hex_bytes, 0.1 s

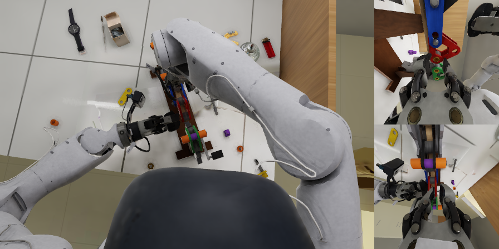R -12 790 290, 0 100 3, 95 -1 31, 13. L -35 868 207, 95 0 31, 0 -100 -1, 26. Camera 1030, 0 98 21, 100 0 0

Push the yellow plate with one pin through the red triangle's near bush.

7DD8267C57FC7FD869D37800800800800800800C8C
